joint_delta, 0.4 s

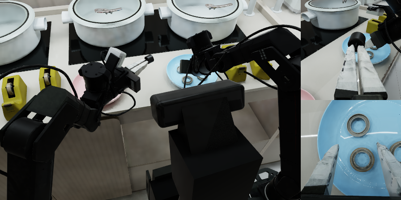R joints 17 117 -69 -1 -9 27, 463 -211 51, 68 6 -73, -14 -97 -21, 55. L joints -36 122 -57 -67 -22 -1, 409 -34 175, 55 -84 0, -84 -55 0, 4. Camera -124 101 658, 61 -18 -77, -28 -96 0

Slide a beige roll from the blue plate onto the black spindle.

R510485554454486403501 L500500500500500500496
